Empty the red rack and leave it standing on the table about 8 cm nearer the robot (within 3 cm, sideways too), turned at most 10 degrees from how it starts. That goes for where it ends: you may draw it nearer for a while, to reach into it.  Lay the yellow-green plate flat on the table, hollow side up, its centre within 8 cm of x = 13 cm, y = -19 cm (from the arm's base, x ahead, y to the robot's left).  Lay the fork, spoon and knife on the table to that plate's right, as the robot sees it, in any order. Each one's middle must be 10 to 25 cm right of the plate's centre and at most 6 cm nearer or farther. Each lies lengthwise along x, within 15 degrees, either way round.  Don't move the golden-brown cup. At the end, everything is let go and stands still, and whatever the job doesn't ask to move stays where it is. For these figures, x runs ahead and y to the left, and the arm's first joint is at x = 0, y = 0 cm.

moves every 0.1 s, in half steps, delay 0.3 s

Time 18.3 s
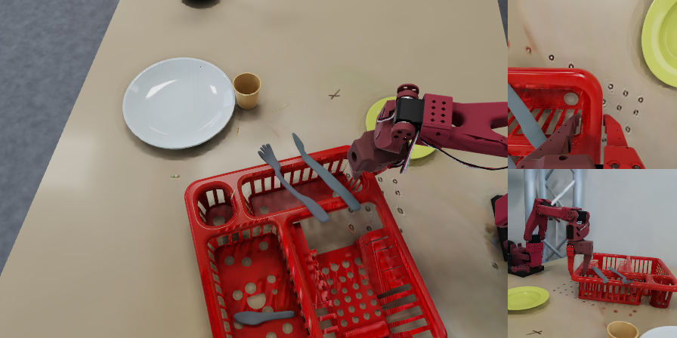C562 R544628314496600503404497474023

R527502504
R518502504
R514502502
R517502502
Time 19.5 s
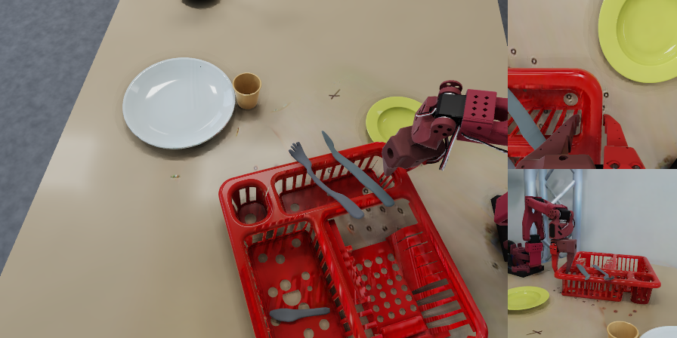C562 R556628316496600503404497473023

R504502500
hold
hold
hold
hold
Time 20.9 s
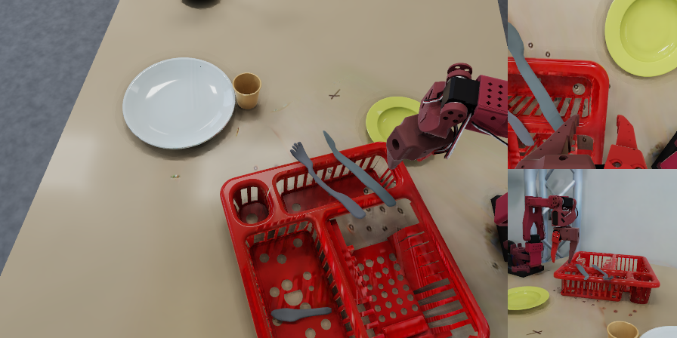C562 R554620313496600503406497466036

R455488450503468521500
R455488450503466521500
R455490450503466521500
R454492449503468521500
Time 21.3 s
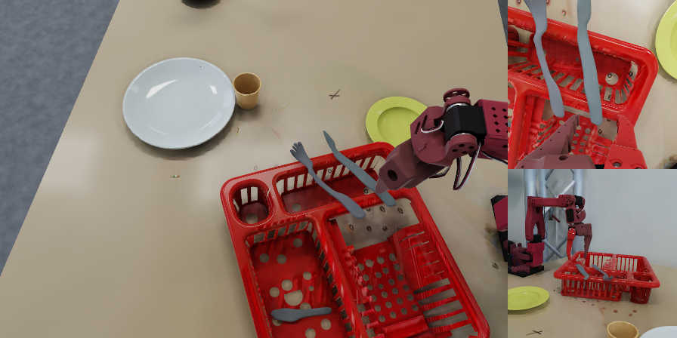C562 R546618304483599503417488445036

R456494448501468521500
R456496448501466521495
R456496448503466521495
R457498446503468521500
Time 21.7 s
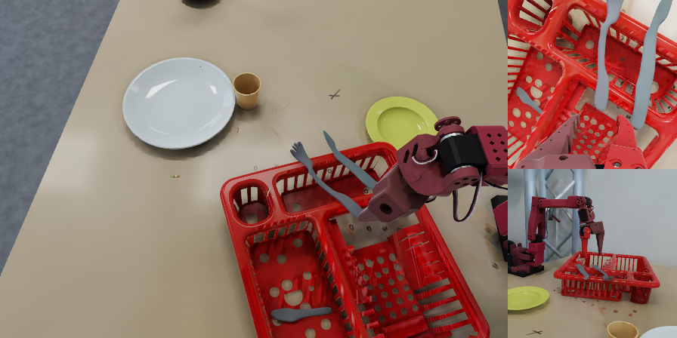C562 R538617294470595500435479427036

R457500446503468521500
R457502446503468521500
R457504446503470521500
R458504444503470521500
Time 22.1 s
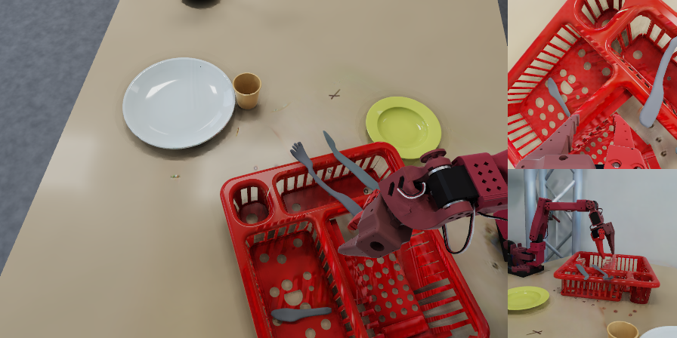C562 R529618284459591493458474413032

R458504444505470522500
R459508447504470524500
R461514448504472524500
R477530465504482511500
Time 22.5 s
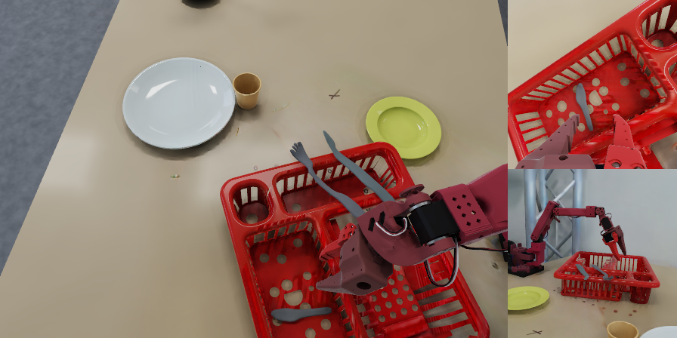C562 R521620274449585486482473405032

R491538482502492501500
R495534491
R497516492
R501518494499500497500
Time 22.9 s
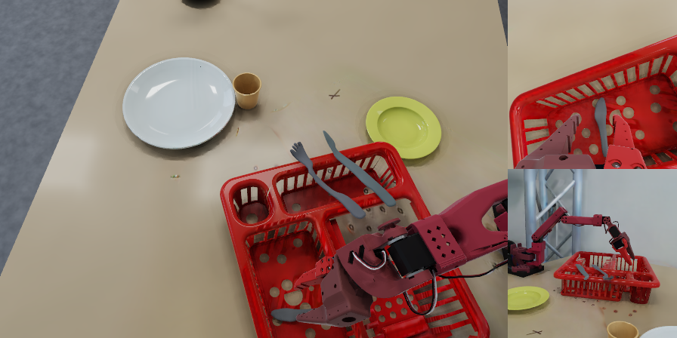C562 R515625267444580480499475403032

R501520494500498496500
R501522494
R499512493500500500500
R499508493
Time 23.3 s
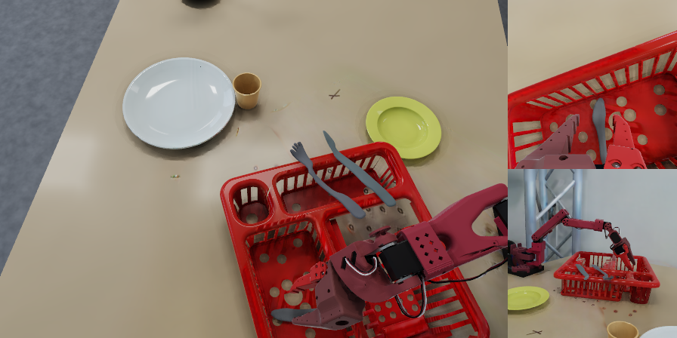C562 R514630267445581480499476403032

R499512493500498500500
R499512493500498500500
R501514494
R499502493
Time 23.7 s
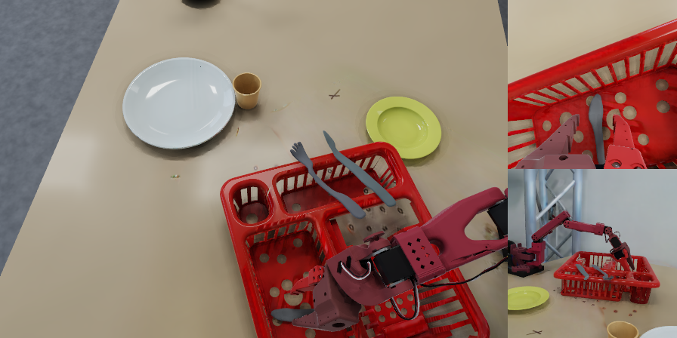C562 R515633267446582481499477403032

R499502493
R499502493
R499500493
R500500496
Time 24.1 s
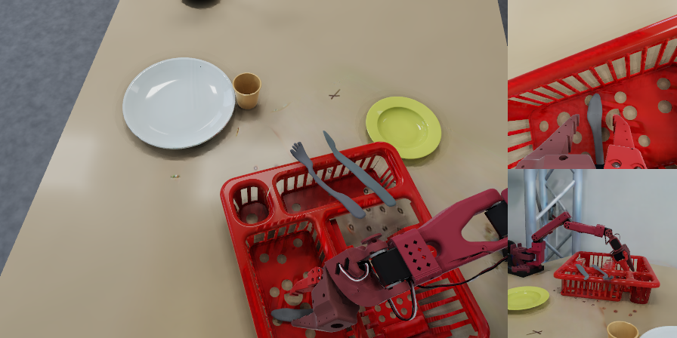C562 R514635267447582481499477403032

R501502494
R500500496
hold
hold
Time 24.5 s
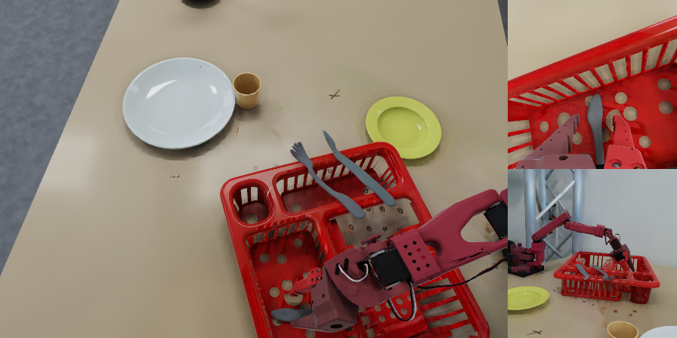C562 R514635267446582481500477403032

hold
R500510500499502497500
R499520502500502496500
R499522502
R504520502
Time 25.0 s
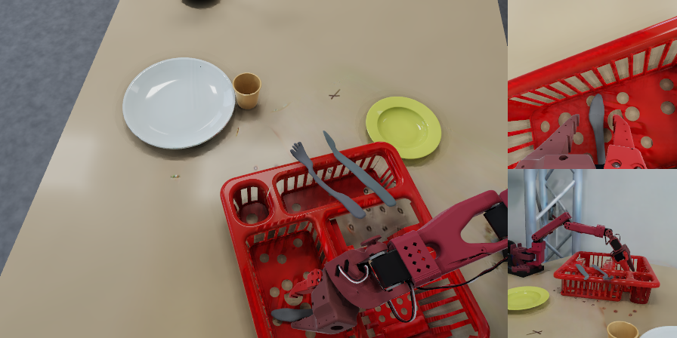C562 R514635266446582480500477403032

R504522502501502494500
R505526504502502492500
R505528503503500495500
R506524505
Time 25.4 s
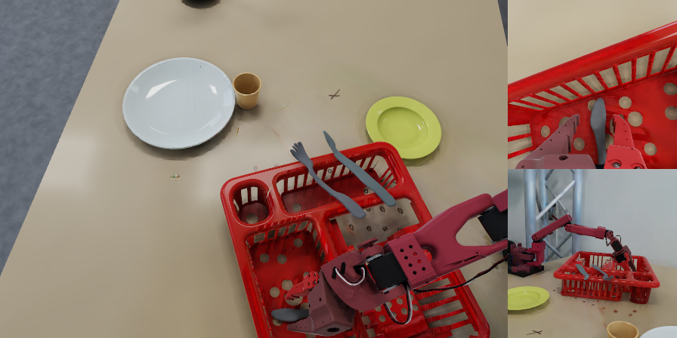C562 R513636265445581480501476403032

R506520505
R507518503501502494500
R509518504502502492500
R509518504502500492500
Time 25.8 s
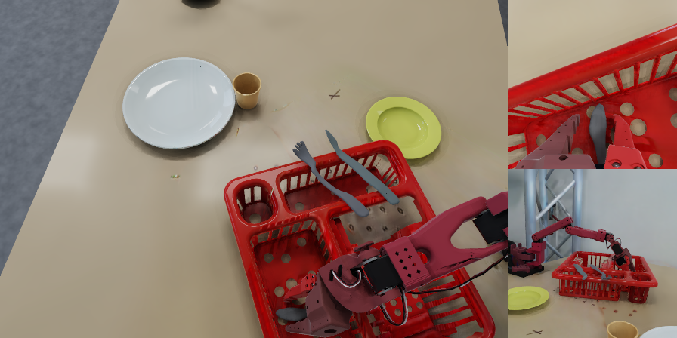C562 R513638265445581480501476403032

R509518504503500493500
R507516503503500495500
R506514505501502494500
R506512505501502494500
R505510503
R505510503
R503508504
R504508502
R504502502
R502494501500500500500
R502496501
R502496501
R502496501
R500496500
hold
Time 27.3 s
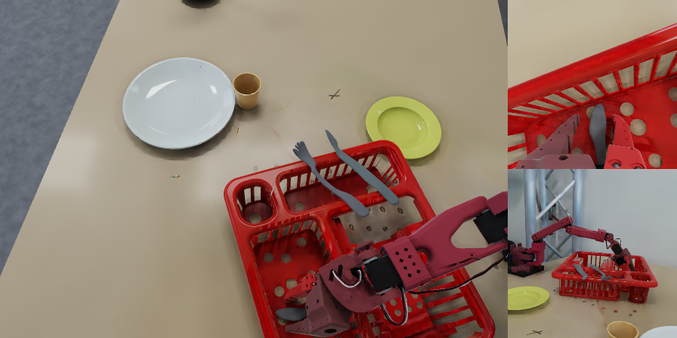C562 R513638265445581480500476403032

R500498500500500500468
R500496500500500500468
R498496499500500500479
R493486497
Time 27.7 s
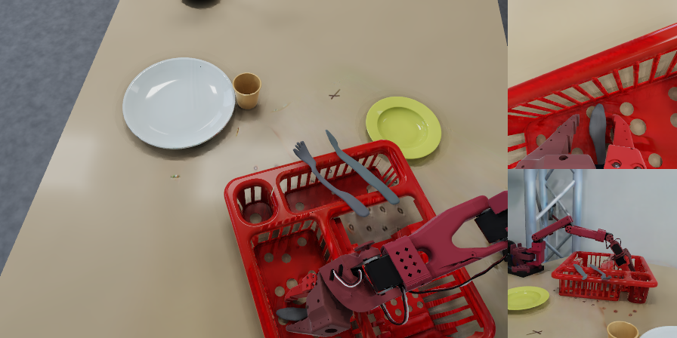C562 R513639266445581480500476403026

R495488497
R495490497
R496492498
R496484498496502503500
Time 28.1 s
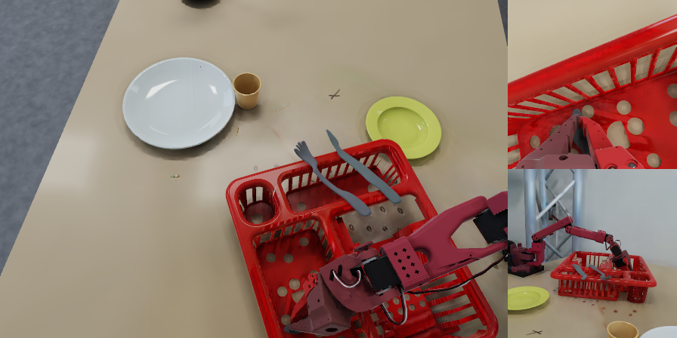C562 R514640266448583481499477403000

R496476498496506503500
R496470498488514501500
R492462498483522503500
R490456497480524504500
R493452497480526506500
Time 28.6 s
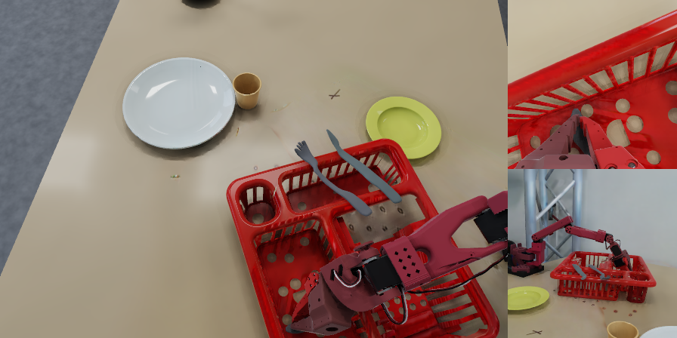C562 R515640266449584482495476403000

R490438497483518512500
R490430497487510514500
R494430499491506514500
R494426499492502516500
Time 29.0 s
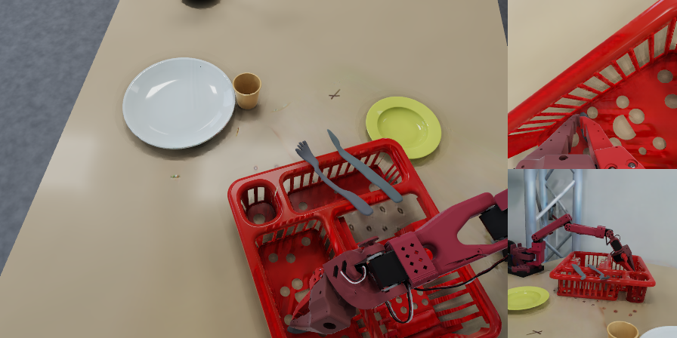C562 R515634266447583481478465409000

R494446499496500513500
R494470499497500510500
R494480499497500507500
R494480499497500507500
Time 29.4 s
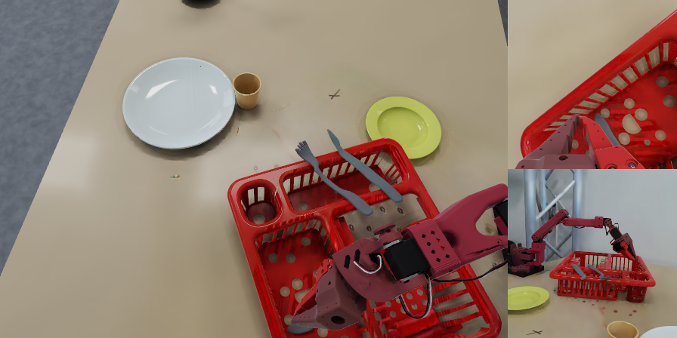C562 R514625266443579479477460411000

R494482499497500507500
R496484500497500505500
R496486500
R498490499
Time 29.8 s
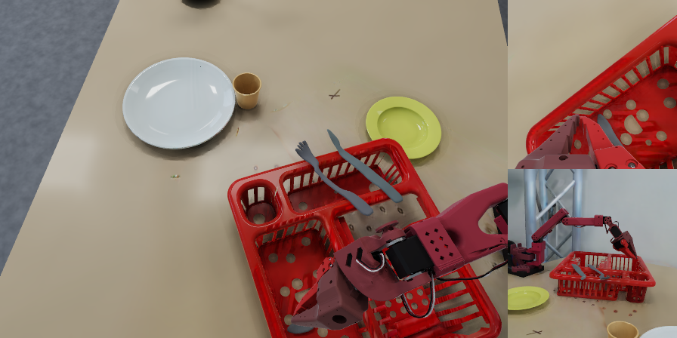C562 R514624266442579479477459412000

R498496499
hold
hold
hold
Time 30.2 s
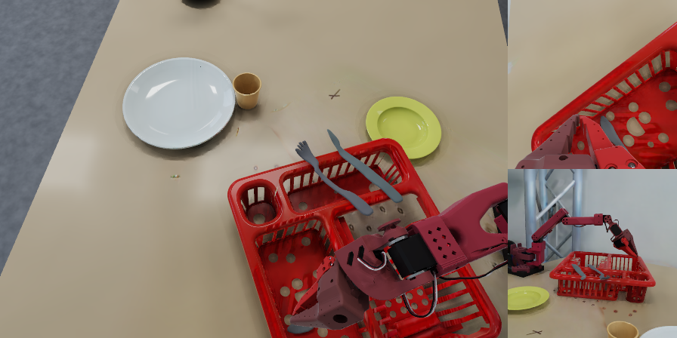C562 R514622266440577478478458412000

hold
R505504498509488500514
R509510495518478500508
R512516494523472498510
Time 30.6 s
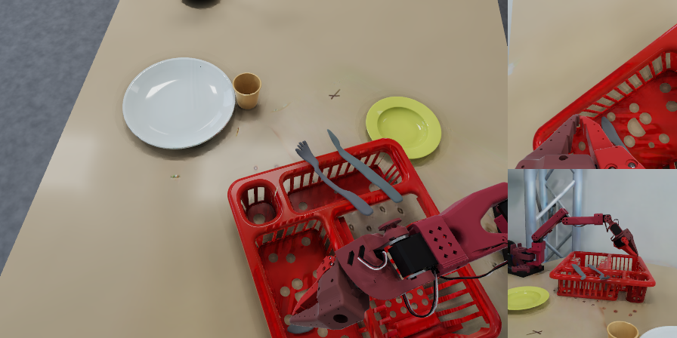C562 R513621266440577478478458412000

R515518492522472495500
R514520494522472495509
R514518494521470497507
R516520494522470495511
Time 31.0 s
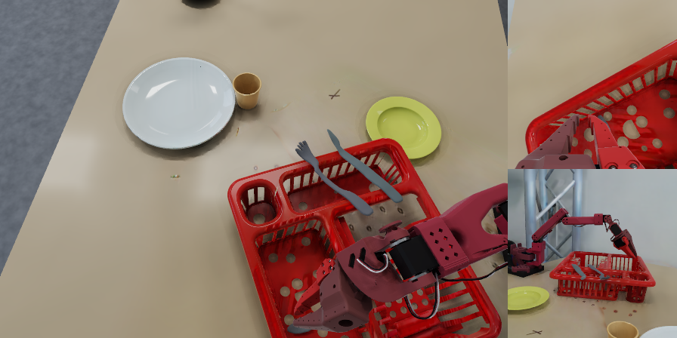C562 R514622265442578478491467406009

R514522494522470495508
R514526494520470494511
R514526494520470494508
R512530494514480494507
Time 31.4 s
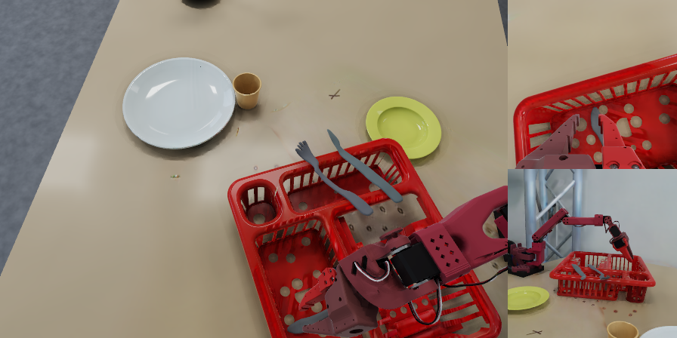C562 R517624264447582479510481402020

R508532497508490493500
R505528498505494494500
R505524498504494495500
R503522499504494495500
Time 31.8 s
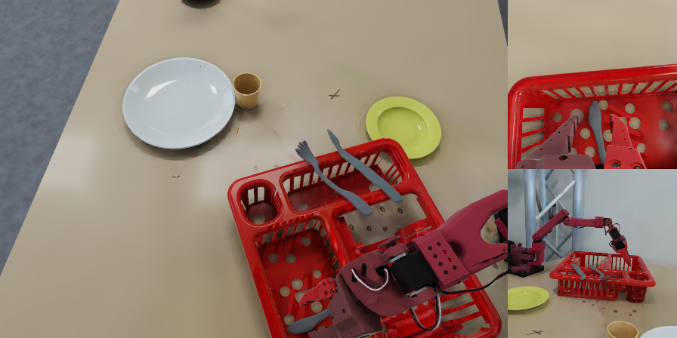C562 R518628263451585480525491404030

R503520499504494497500
R504520497504494497500
R502512496
R504508497
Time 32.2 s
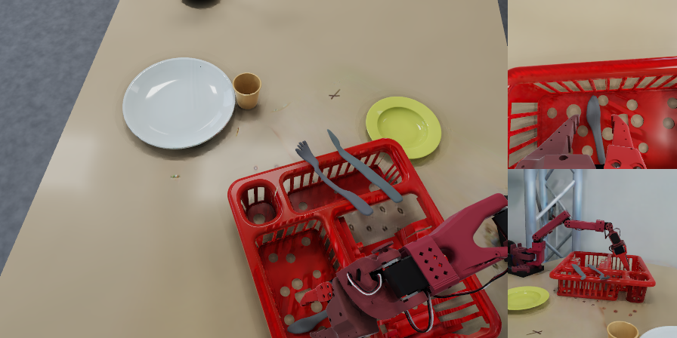C562 R519632263455587481526493404031

R501506498
hold
R501504498
hold
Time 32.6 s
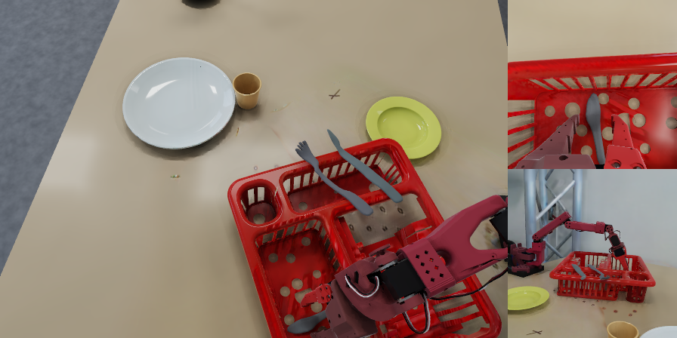C562 R519634263456588482527493404031

hold
hold
hold
hold
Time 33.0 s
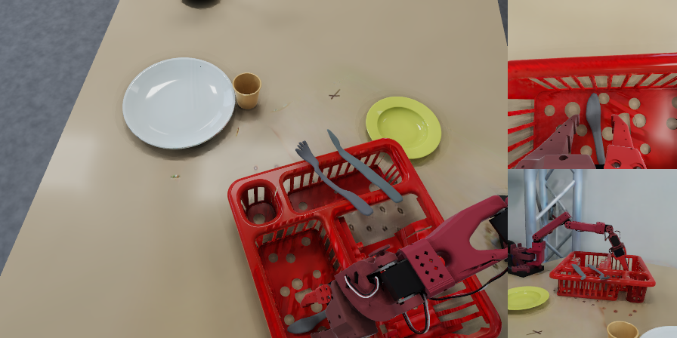C562 R520634263457588482528494404031

hold
R500510500502496501500
R500520500504494500500
R502522501504494497500
R504520500504496497500
R502516501
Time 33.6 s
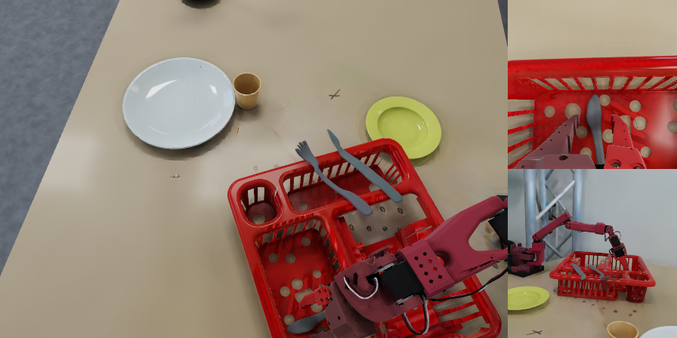C562 R519635263456588481530495405031

R502516501
R504520502503500495500
R504520502
R504514502
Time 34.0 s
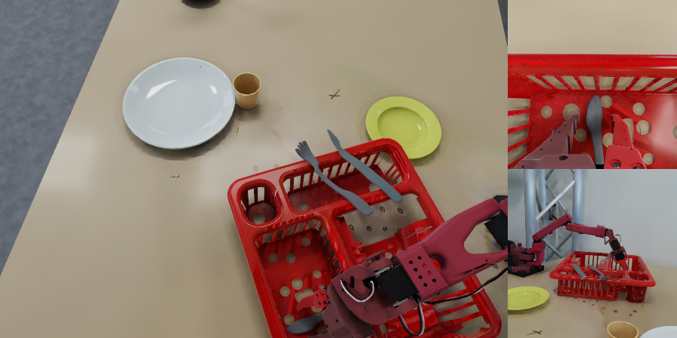C562 R519638263456588481533496406031

R505512503
R505512503
R507512503
R507512503
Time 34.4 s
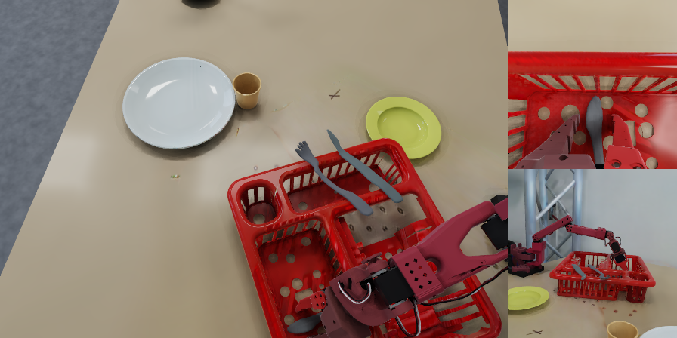C562 R519639262456588481533496406031

R505512503
R505510503
R505510503
R504506502
R504506502
R504506502
R504506502
R502504501
hold
hold
R502498501
R502494501
R500494500
R500496500
hold
R500496500
R500496500
R500496500500500500469
R500496500500500500469
R500496500499500502479
R503502499500500500495
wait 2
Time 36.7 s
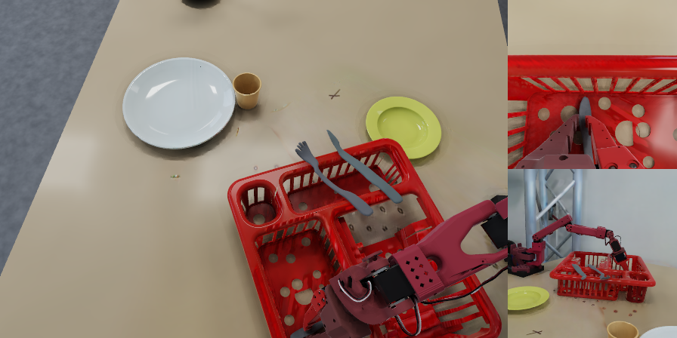C562 R518638263455587481532496405005

hold
R500494500504492502497
R498484499507486503497
R498480499510478507497
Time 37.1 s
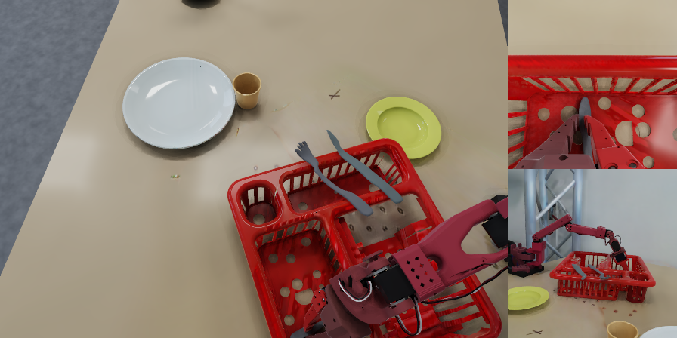C562 R518638263455587481532496405004

R496476498513470511497
R495472497514468513497
R492468498514468513497
R489462499513468515497
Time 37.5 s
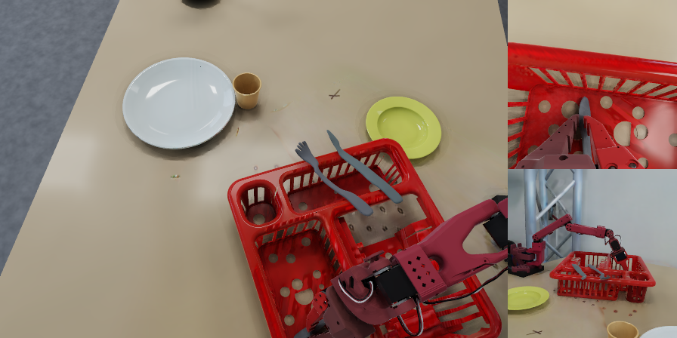C562 R519638263457588482545503411003

R486456498511468519497
R484440497508474521498
R484424497503478526498
R484408497496488527498
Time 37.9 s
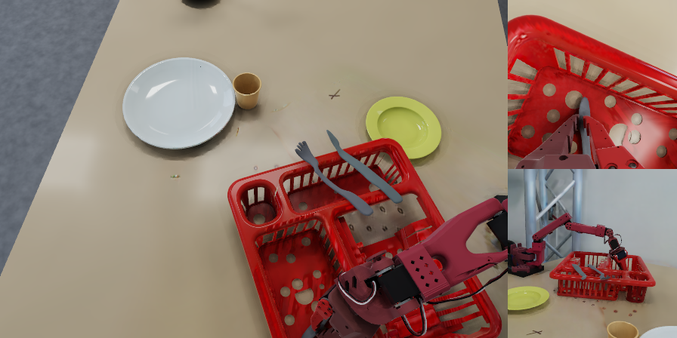C562 R521638263460590483566515426003

R486402498491498524498
R487430498490502520498
R486452498491502518498
R487468498494500513498
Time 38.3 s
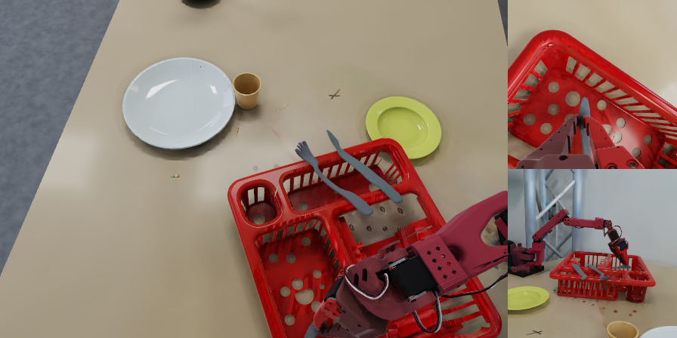C562 R520629263456588481574523436003

R489470499495500511498
R489470499495502511498
R487468498494502513498
R491478500496500509498
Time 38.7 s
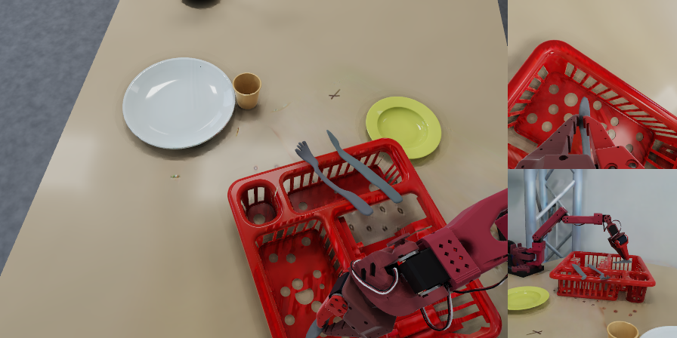C562 R520625263454586480573524436003

R496484500497500507498
R497490501
hold
hold
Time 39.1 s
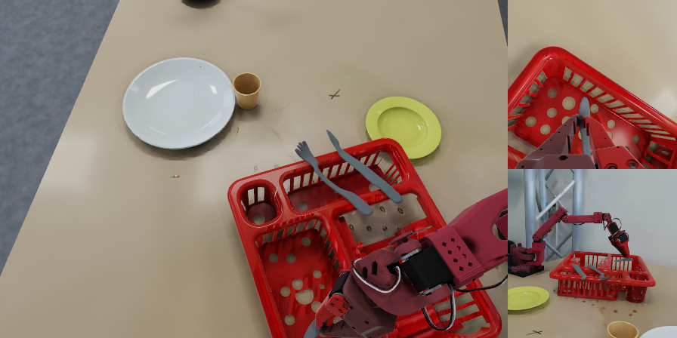C562 R519622262451584479572526436003

hold
R503476508497502505498
R506452516497504510498
R513460537499506511498
R522486561503512504498
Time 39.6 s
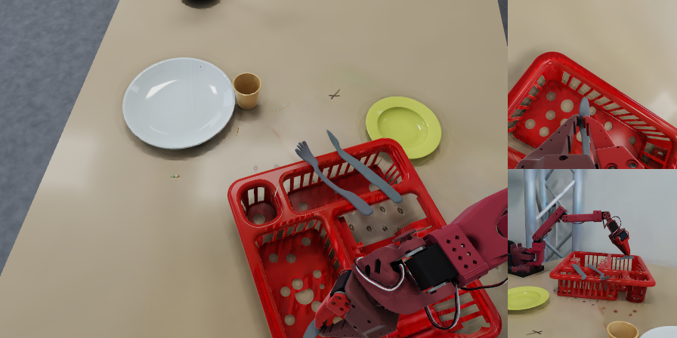C562 R519620262449583478572527436003

R526498570504514500498
R523496567505514503498
R524498565505514503498
R525496568505514503498
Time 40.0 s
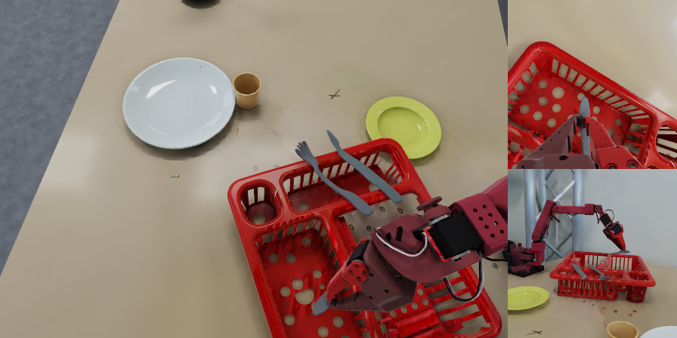C562 R522615270444581481567530432003

R525496568508514502498
R525498568508514502498
R525498568508514502498
R525498568508516502498
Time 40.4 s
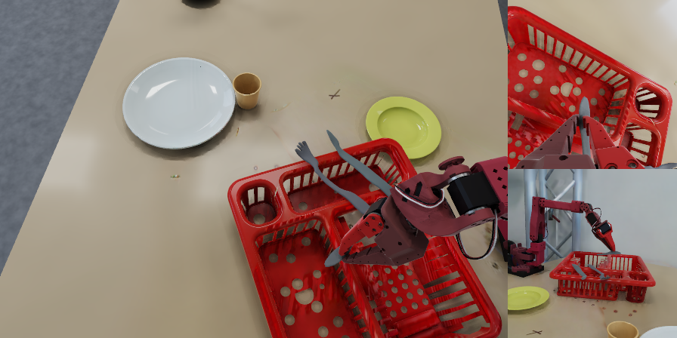C562 R527614284442580490560534427003

R524498565510516503498
R526500566511516501498
R527500568511516501498
R525500568511516501498
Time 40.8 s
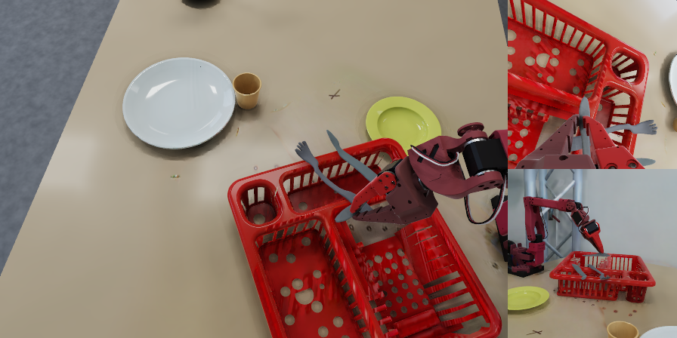C562 R532613297440580501552539424003

R526500566512516499498
R526500566512516497498
R527500568512518497498
R528502567511518496498
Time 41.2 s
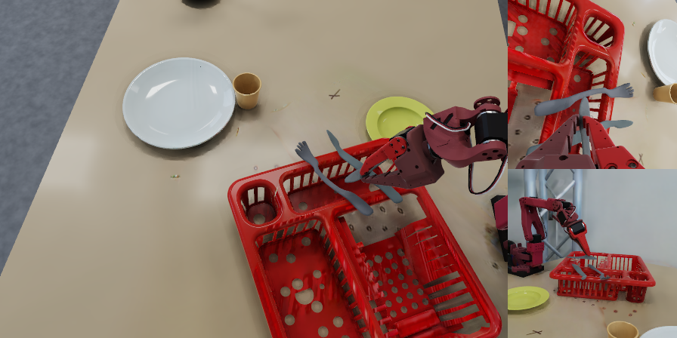C562 R537613311441580513544545422003

R528506567511518496498
R526510566511516496498
R527516564510516494498
R528522562508516493498
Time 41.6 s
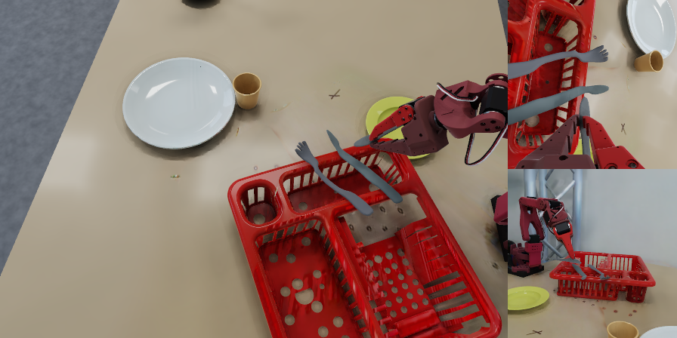C562 R542613325445579527535551422003

R528526562506516492498
R530526563506516492498
R528522562505516494498
R525520563507516495498
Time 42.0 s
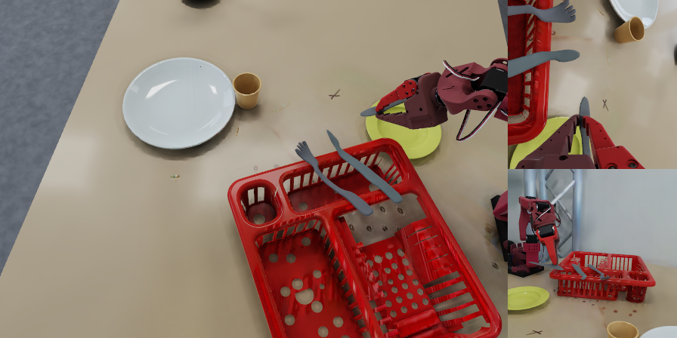C562 R547615338450578539528557422003

R524518565507514495498
R527518564505514494498
R526516566506514496498
R524518565506514496498
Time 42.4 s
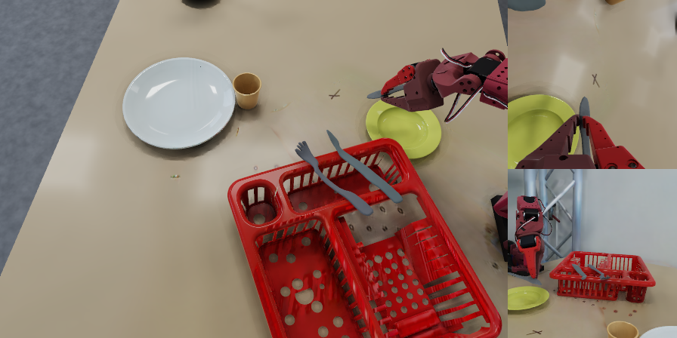C562 R553621350459579546523558422003

R525520563504514497498
R527518564504514497498
R526516566504514497498
R526518566504514497498
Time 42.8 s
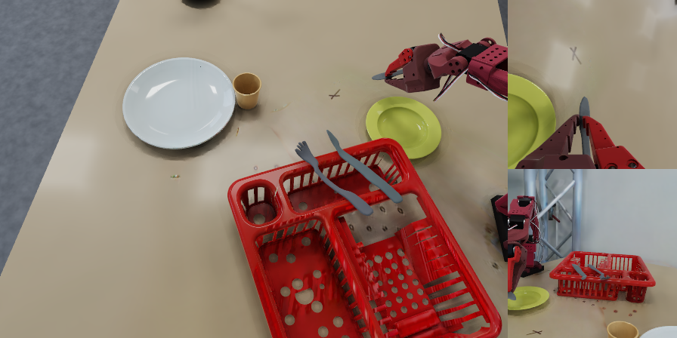C562 R558625363467578552518560422003

R526520561502512496498
R523518553501510498498
R518512537501508498498
R514514527
